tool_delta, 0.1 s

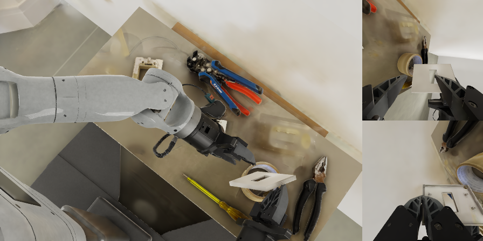R 201 928 101, 51 12 85, -51 84 19, 2. L 131 984 166, 73 56 -39, 51 -83 -23, 64. Camera 1105, 0 97 26, 100 0 0

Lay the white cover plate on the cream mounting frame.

R502500499502500502498 L498501505500500500499
